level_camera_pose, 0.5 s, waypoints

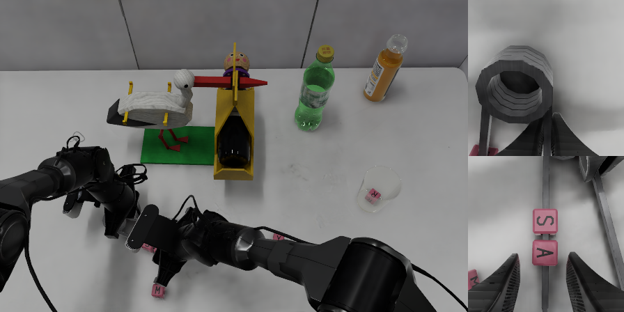R -132 833 234, -44 88 17, 37 0 93, 35. L -205 862 313, 17 98 -3, 14 1 99, 6. Camera 879, 0 89 46, 100 0 0
R467708309456588517537500593035 L449715328517598497514501599006

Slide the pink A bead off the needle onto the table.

R464715310456588518538500593036 L449715328517598497514501599000
